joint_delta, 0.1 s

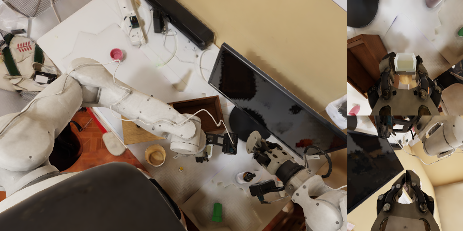R joints 36 -54 -49 -93 -138 38 -17, 447 -17 333, 3 89 -45, -80 29 52, 0. L joints 36 -60 -15 -101 37 20 -66, 379 40 72, 24 -25 -94, -71 -70 0, 46. Camera 200 -2 1041, 17 22 -96, 79 -61 0

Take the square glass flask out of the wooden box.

L511483511513510508510454
